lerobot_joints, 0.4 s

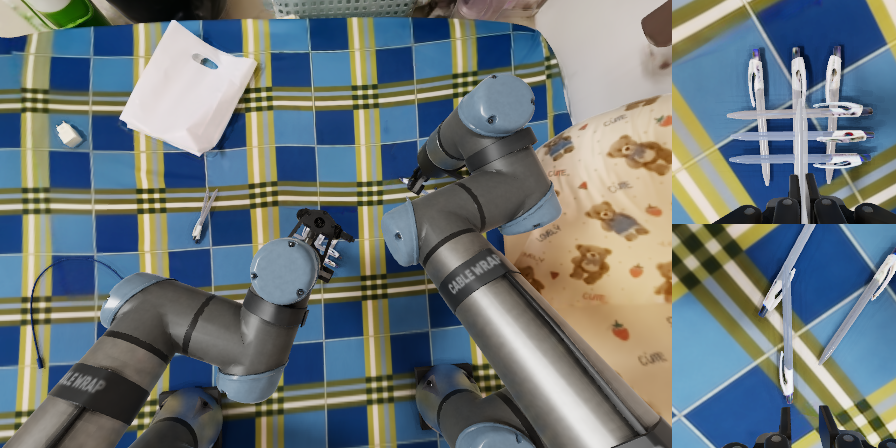R joints -71 -103 -113 -54 90 145, 529 -261 100, -1 0 -100, -81 59 1, 22. L joints -113 -95 -124 -51 90 8, 351 9 91, -1 0 -100, -52 -85 0, 7. Camera 370 -43 718, 10 -4 -99, -7 -100 3
{"right_j1.pos": -70.8, "right_j2.pos": -103.4, "right_j3.pos": -112.6, "right_j4.pos": -54.0, "right_j5.pos": 90.1, "right_j6.pos": 145.2, "right_grip.pos": 26, "left_j1.pos": -113.2, "left_j2.pos": -95.4, "left_j3.pos": -124.4, "left_j4.pos": -50.6, "left_j5.pos": 89.8, "left_j6.pos": 7.9, "left_grip.pos": 8}

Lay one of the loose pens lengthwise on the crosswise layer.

{"right_j1.pos": -72.0, "right_j2.pos": -103.9, "right_j3.pos": -111.9, "right_j4.pos": -54.3, "right_j5.pos": 90.1, "right_j6.pos": 144.1, "right_grip.pos": 25, "left_j1.pos": -114.5, "left_j2.pos": -95.8, "left_j3.pos": -124.0, "left_j4.pos": -50.7, "left_j5.pos": 89.8, "left_j6.pos": 6.9, "left_grip.pos": 0}
